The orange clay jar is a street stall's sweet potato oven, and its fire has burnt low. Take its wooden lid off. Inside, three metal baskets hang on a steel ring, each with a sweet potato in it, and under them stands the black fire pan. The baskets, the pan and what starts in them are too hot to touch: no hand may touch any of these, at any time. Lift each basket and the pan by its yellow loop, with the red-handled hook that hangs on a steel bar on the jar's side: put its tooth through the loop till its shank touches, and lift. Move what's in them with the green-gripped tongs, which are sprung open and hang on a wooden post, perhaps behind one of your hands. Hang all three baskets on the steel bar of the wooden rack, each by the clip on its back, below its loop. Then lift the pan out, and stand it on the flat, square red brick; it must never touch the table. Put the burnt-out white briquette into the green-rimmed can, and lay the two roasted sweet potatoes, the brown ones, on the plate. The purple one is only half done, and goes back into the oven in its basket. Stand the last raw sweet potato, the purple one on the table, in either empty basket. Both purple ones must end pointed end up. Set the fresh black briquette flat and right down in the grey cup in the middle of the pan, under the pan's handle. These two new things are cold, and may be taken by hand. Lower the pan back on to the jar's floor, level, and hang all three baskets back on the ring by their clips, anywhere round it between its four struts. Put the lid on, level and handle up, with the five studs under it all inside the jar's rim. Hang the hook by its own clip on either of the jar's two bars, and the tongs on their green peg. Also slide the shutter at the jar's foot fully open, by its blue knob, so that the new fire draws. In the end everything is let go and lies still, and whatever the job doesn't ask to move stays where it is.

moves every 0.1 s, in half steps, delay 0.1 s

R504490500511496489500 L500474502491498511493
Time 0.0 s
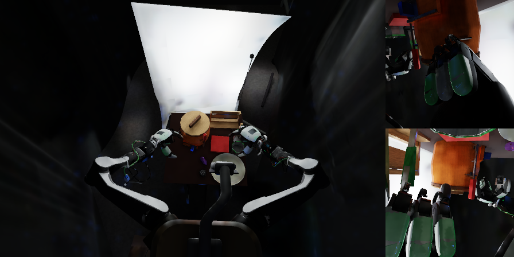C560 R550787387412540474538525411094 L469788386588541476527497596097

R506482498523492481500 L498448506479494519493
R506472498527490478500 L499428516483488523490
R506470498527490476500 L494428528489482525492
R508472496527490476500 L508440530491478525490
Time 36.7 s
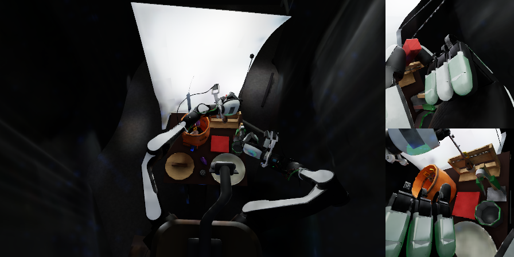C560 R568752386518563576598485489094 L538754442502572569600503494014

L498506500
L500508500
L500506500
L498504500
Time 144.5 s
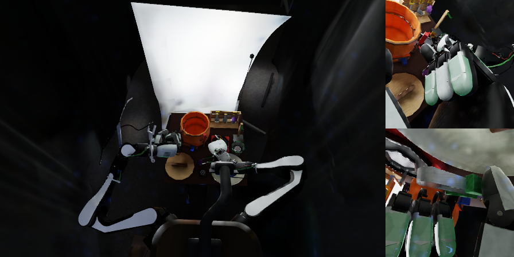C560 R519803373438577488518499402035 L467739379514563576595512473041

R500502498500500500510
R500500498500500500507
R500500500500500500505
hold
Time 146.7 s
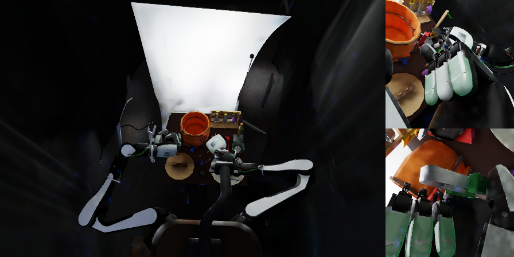C560 R519789377454589496549521415042 L467739379514563576595512473041

R484486501523474483500
R482484499523474485500
R480484497523472485500
R482486497525472483500
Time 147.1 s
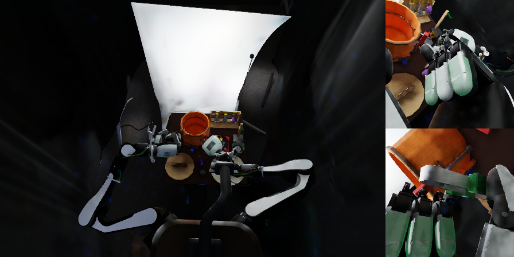C560 R516785378465594504566527430042 L467739379514563576595512473041

R482486497525474483500
R482488495523474485500
R480488493523474485500
R480490493525474483500
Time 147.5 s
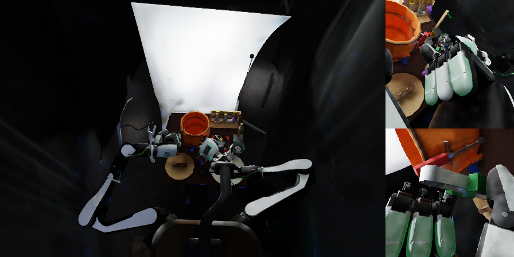C560 R512782378475596515580529448042 L467739379514563576595512473041

R479490491523474483500
R479490489523472483500
R481492489525474483500
R483492491525474483500
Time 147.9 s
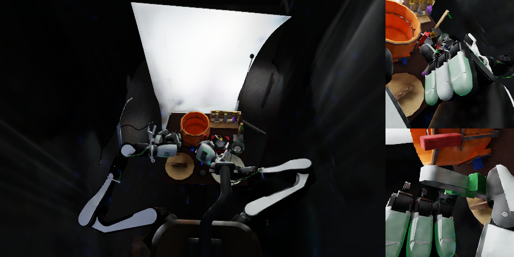C560 R508780376483595527592526470042 L467739379514563576595512473041

R483494489523474483500
R483494489525474483500
R485496489523476483500
R487496489523476483500
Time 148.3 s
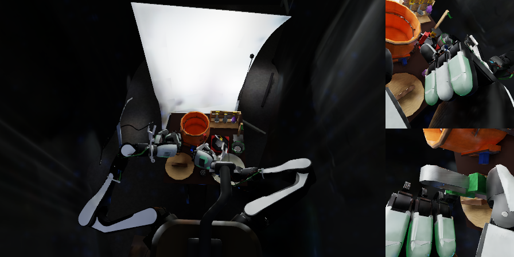C560 R504779373487591540598518491042 L467739379514563576595512473041

R487496487523478483500
R489498489519480485500
R491500490515484489500
R494500492515486489500
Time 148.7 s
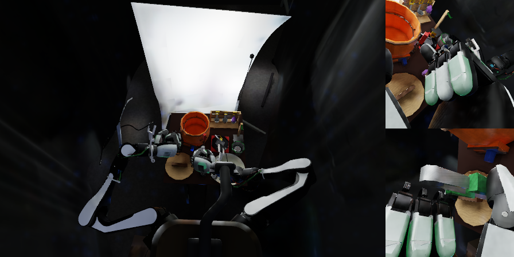C560 R501778371489586550599509507042 L467739379514563576595512473041

R494500492513488489500
R496500494510490491500
R496500496508492496500
R498500498506496498500
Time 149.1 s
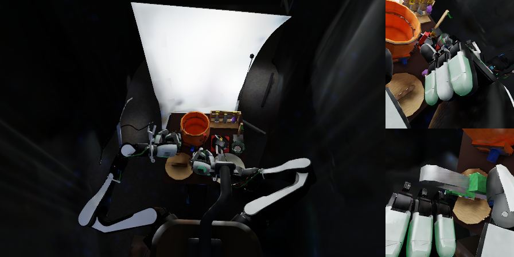C560 R500778369490582556599502515042 L467739379514563576595512473041

R500500500504498498500
hold
hold
hold
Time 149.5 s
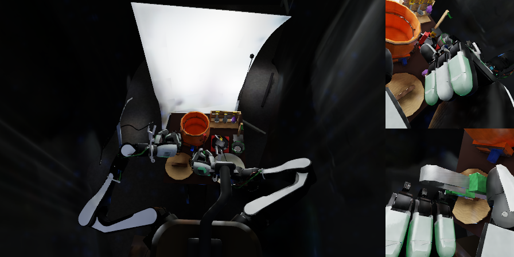C560 R500778369490582556599501515042 L467739379514563576595512473041

hold
R496512502502496498500
R494524504504492498500
R494530506502492498500
R496528504
R496516502
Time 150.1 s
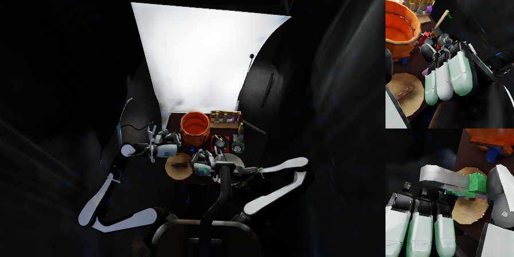C560 R500783370489581557598499519042 L467739379514563576595512473041

R496514498
R498514498
R498516500
R498516500
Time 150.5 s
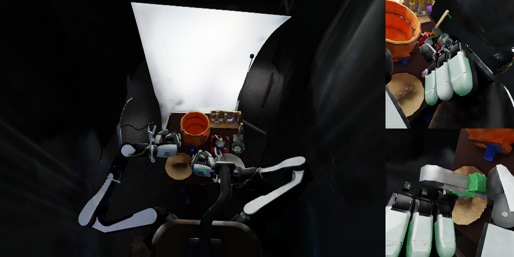C560 R500786370489581557598499520042 L467739379514563576595512473041

R498512500
R498510498
R498508500
R498506500
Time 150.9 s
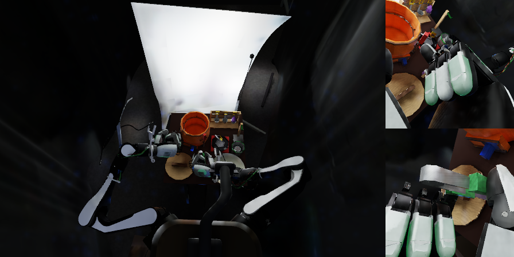C560 R500788370489581557598499520042 L467739379514563576595512473041

hold
R498500500502500502474
R500498500502500502474
R500500498500500500483
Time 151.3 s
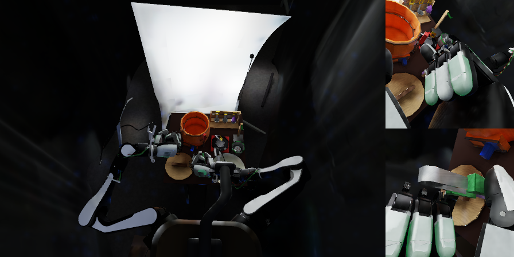C560 R499788370489581558598500520035 L467739379514563576595512473041

R500500500500500500487
R500500500500500500487
R500500500500500500487
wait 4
R504472506
R511444511500502500490
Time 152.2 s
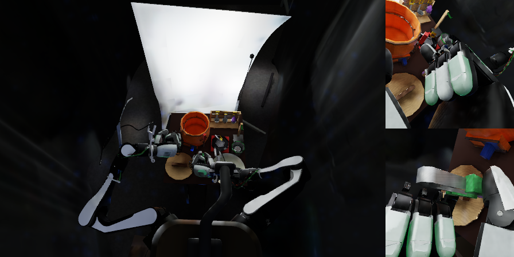C560 R499788370489582556598500520035 L467739379514563576595512473041

R528416534508506504490
R543404554510510505490
R558404567512512505490
R566404574514514505490
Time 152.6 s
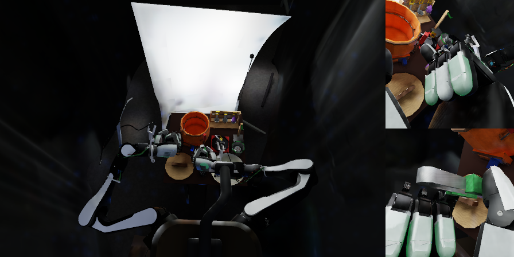C560 R504772377487581557599504516035 L467739379514563576595512473041

R571412580516516503490
R573420584514516503490
R565444580510512503490
R555460577510510501490
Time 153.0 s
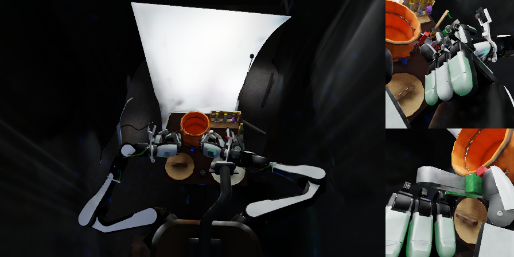C560 R515759390490578562599507508035 L467739379514563576595512473041

R546474569508508500490
R540484568504506500490
R538494570502506500490
R538500572502506498490
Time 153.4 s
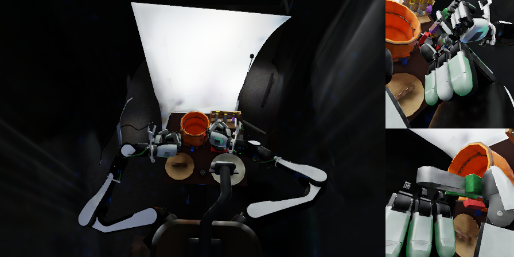C560 R524757403493577563600506503035 L467739379514563576595512473041

R523500545
R519504545502502498490
R519512553498502498490
R528518566498504496490
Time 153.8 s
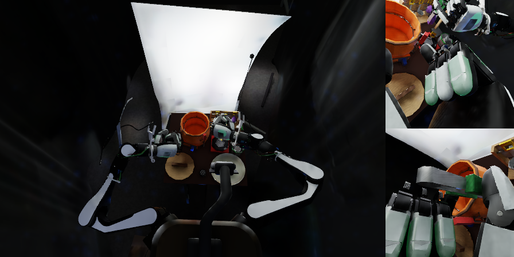C560 R529759413495578562600505501035 L467739379514563576595512473041

R521510545
R516510539500502498490
R510516539496500498490
R512518541
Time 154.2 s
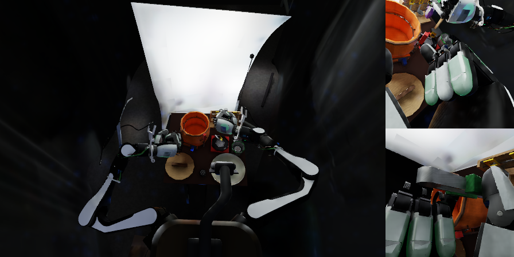C560 R534762421498579561600503499035 L467739379514563576595512473041

R514514537498502496490
R505510520
R501506518
R503504518
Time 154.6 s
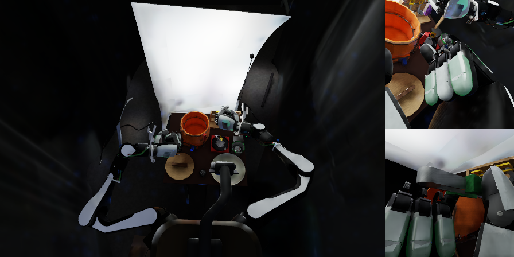C560 R537764427501580559600501497035 L467739379514563576595512473041

R505506518
R505506516500500498490
R503504510
R500504508498500498490
